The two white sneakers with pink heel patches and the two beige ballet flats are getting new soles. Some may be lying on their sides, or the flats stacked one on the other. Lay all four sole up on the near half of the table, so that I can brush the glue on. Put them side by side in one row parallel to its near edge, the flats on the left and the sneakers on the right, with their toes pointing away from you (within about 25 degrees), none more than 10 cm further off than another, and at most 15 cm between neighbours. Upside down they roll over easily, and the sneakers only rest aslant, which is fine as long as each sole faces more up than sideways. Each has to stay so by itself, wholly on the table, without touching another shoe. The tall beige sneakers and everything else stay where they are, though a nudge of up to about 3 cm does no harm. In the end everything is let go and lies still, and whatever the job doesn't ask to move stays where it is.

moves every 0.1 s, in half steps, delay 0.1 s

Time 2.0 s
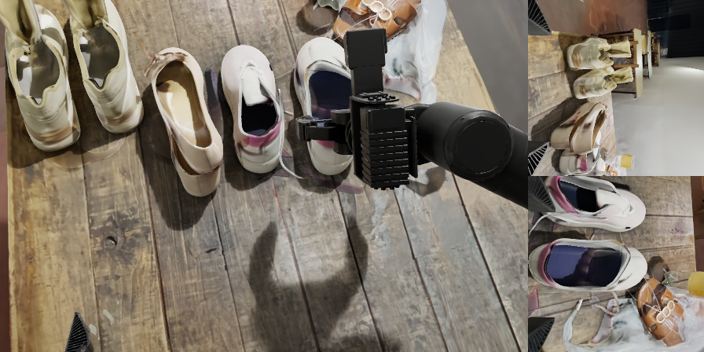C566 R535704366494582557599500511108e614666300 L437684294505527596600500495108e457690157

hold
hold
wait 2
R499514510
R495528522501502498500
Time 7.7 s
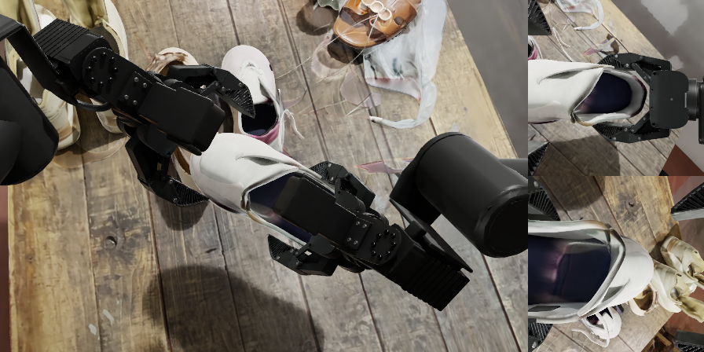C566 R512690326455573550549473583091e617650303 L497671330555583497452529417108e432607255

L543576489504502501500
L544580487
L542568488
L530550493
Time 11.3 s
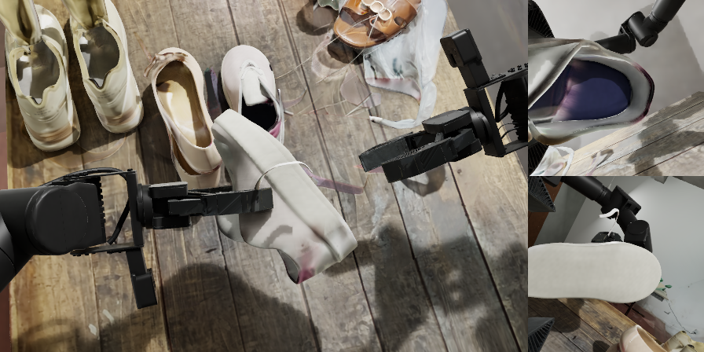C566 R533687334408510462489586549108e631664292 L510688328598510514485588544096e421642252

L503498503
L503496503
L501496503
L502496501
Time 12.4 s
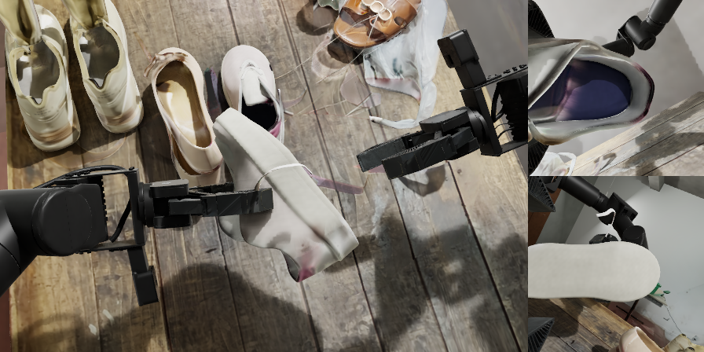C566 R532687335408507462487587547108e629665293 L510688328599508514486587547096e421643252

R444504478
R423506471497496503500
R425504466
R432502468
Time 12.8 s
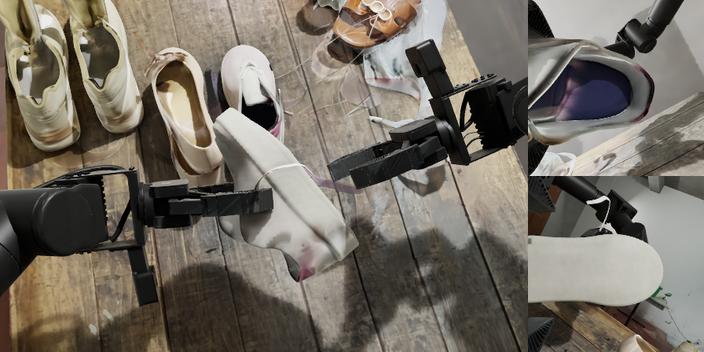C566 R520689331409505460485588546108e625668294 L510687328599508514487587547096e421643252

R455500477
R467500483
R485500493500500500460
R495498496500500500460e495512496
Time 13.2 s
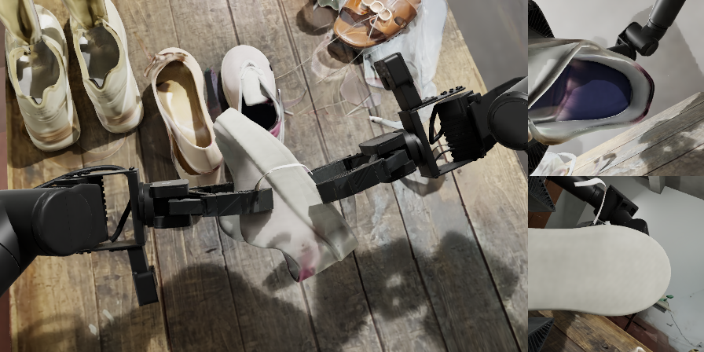C566 R512689327409505459485588545107e621671294 L510687328599508514487587547096e421643252

R502498501500502500460e497510495
R500498500500500500460
R500498500500500500460
R500498500500500500460
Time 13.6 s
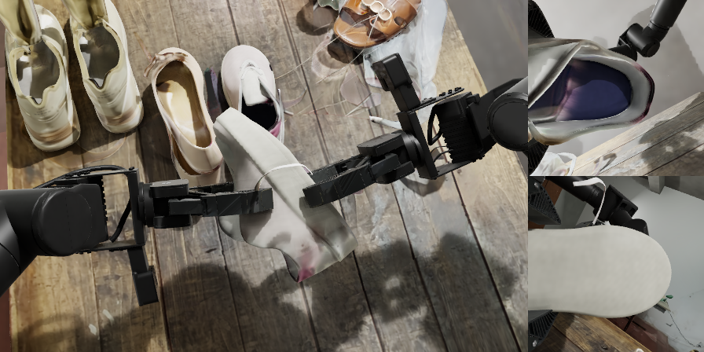C566 R511689327409505460485588545089e620672294 L510687328599508514487587547096e421643252

hold
hold
L500500500500500500514
L498500499500500500514
L484500497500500500512
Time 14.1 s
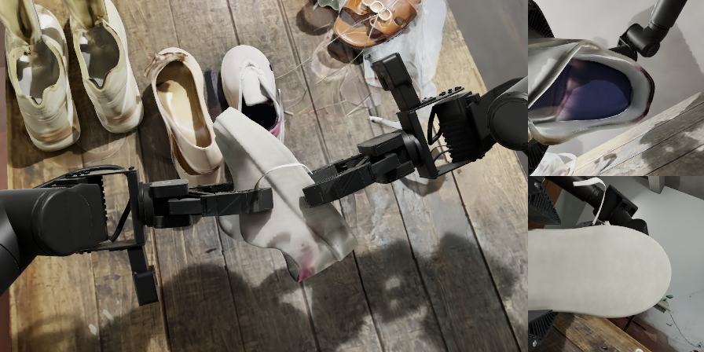C566 R511689327409505460485588545089e620672294 L510687328599508514487587547096e421643252

L468502494500500500507
L437504493
L417504491
R511504499502504494490 L415506498497492510500
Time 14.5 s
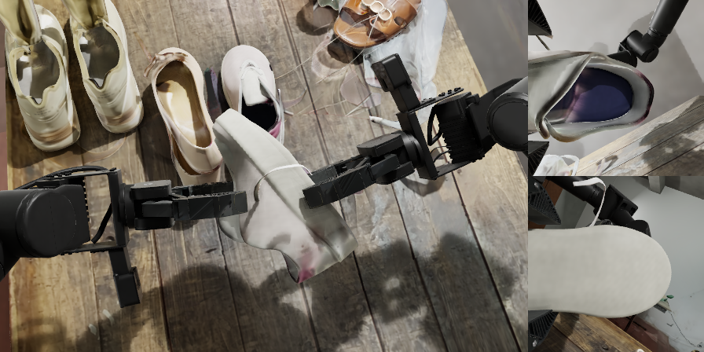C566 R511689326409505459485588545089e620672294 L505685327599506513489587548108e420642251

R520506496503510490490 L425510506496488518500
R541510490506518481490 L441512521492478531500
R555518484507524473490 L454516534491470543500
R572524479509530465490 L471510537489468547500
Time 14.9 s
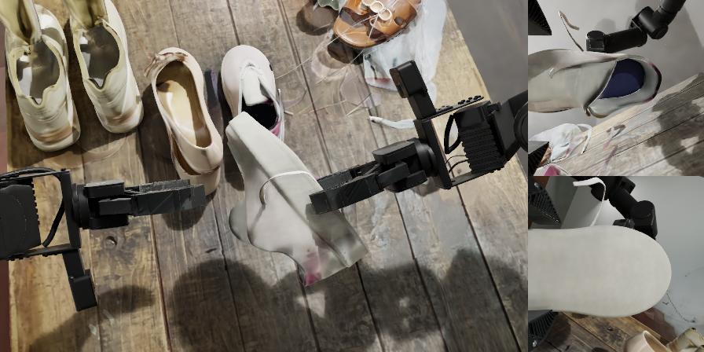C566 R515691326407514467496588548089e627672290 L490687329596519522473586543108e416638244

R577528474510534461490 L483510541489466549500
R582530472509534459490 L489510541489468549494
R583532470509534459490 L489512541491468549494
R581534471509534459490 L491514541491468549495
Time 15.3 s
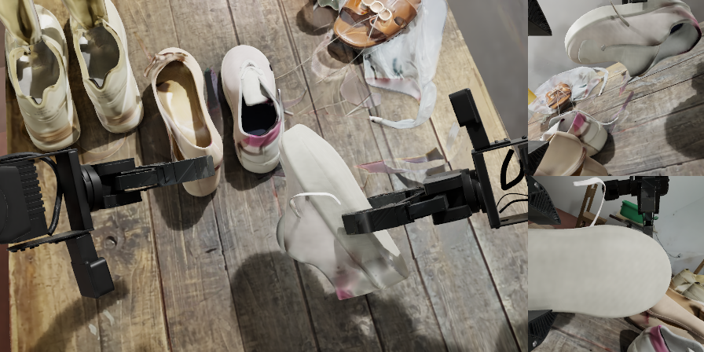C566 R532698322411545495537579550089e649662275 L484689340571556544432570522106e415628241

R581534469509534459490e564382430 L492514539489468549500
R580534466507534458490 L489514541489468549500
R580536465508534456490 L489514541489466549500
R575536467506530460490 L489516541489466549500
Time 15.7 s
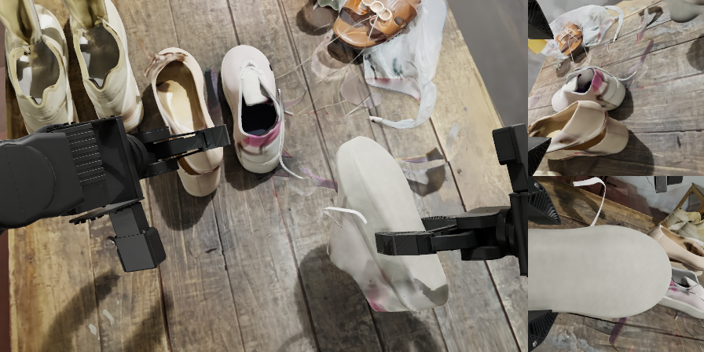C566 R548703319430568521569560540089e660639262 L481691349534578552409542496103e421620248

R568532469505526464490 L491516541488468551500
R548522475503518476490 L490514539490472545500
R529514482503512484490 L489512534492474539500
R514506494502506492490 L488512525495480528500
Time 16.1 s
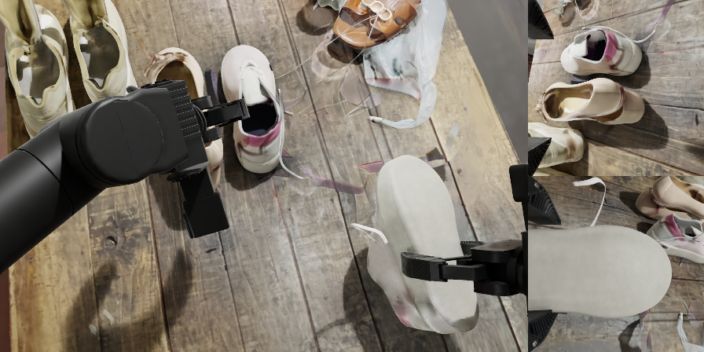C566 R560709314450580534586541529089e661622257 L480693357495587549404510473103e435614260

L493510517496488518500
L487512507497494510500
L493510502
L492508499
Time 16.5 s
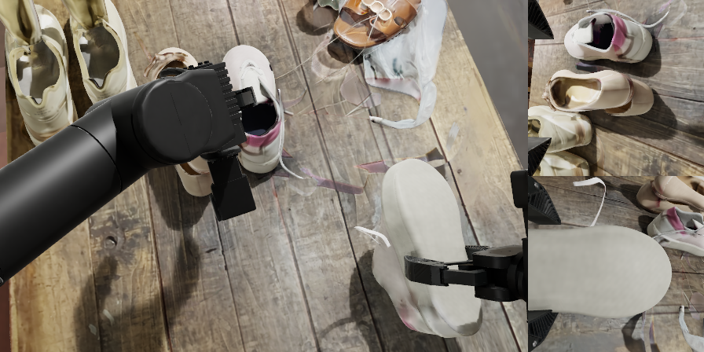C566 R561709313452581535588540528089e660621256 L479693361482587547406499466103e442612266

L492508498
L492508498
L492508498
L496506499
L496504499
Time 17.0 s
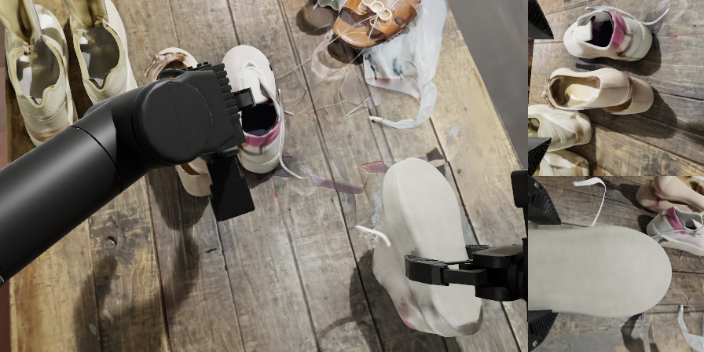C566 R561709313453581535588539528089e660621256 L479694360482587547406499465103e442613266

L498502499
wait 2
R502512501 L496512507500498500500
R502524501 L491524514499498497500
R501536498496502499490 L484552531498496493500
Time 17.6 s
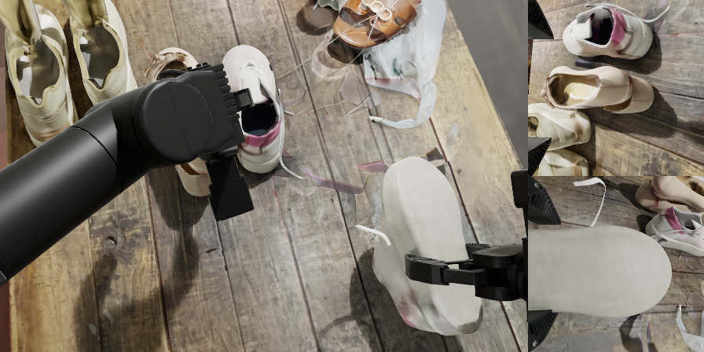C566 R561710314453580536588539528089e661622257 L478696361482587546406499465103e443614267

R501542498 L477574541498496493500
R501538498 L475592545499496496500
R501532496 L479598546
R501524496 L484582537
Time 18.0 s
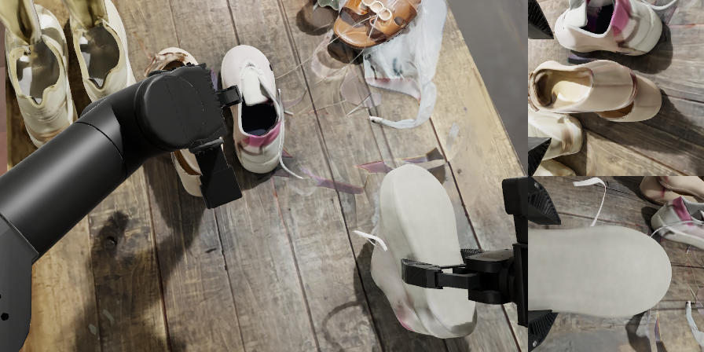C566 R562716314453581535588539528089e661627258 L475708369484587546407503463103e446621271

R501518498 L488564525
R501510498 L492540518
R501506498 L494530513
R501504498498500499520 L498514508498500499460e505522504
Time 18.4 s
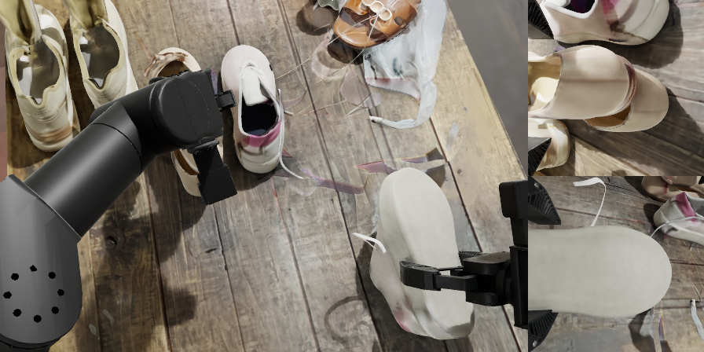C566 R562719314453581535588539527089e661630259 L472721375484587546407503462103e451630276

R501504498498500499520 L499506502498500499460e499514502
R499502497498500499518 L504500501501500498460
R499502496498500499509 L502498501501500498460
L500498500500500500460
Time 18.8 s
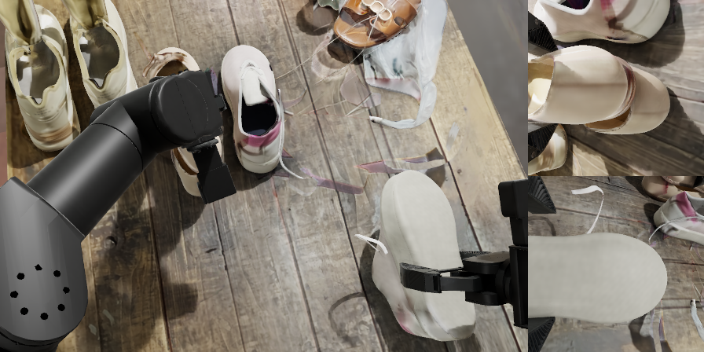C566 R562719314453581535588539527107e661630259 L472723376484588545407503463073e452632276

L500498500500500500460
L500498500500500500460
hold
hold
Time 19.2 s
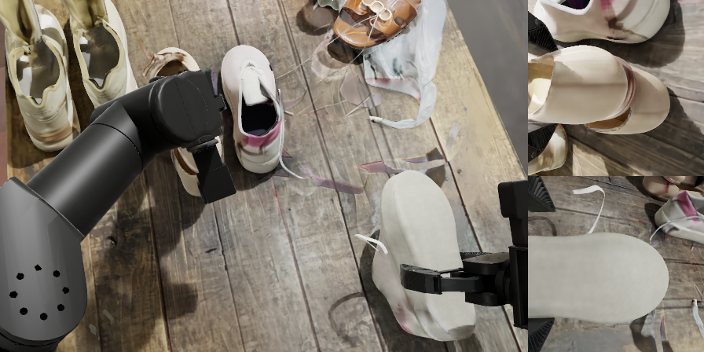C566 R562720314453581535588539527108e661630259 L472723376484588545407503463073e452632276

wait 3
L500484500
L500468500
L503436505
L505414506
L511412499507512504490
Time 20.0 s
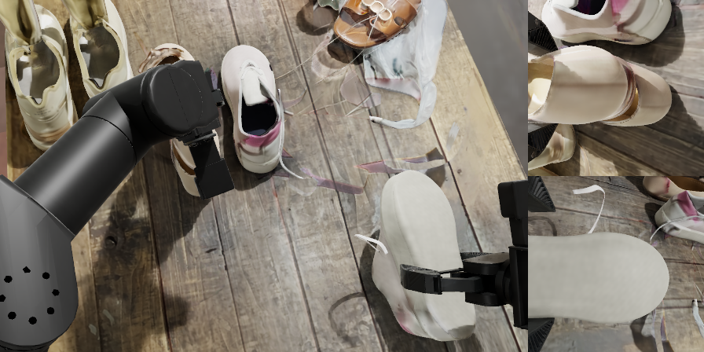C566 R562720314454581535588539527108e661630259 L471716375484588544407502462073e451628275

L518424491512524510490
L529446476514542515490
L534460467517552520490
R508486494 L535474456518556522490
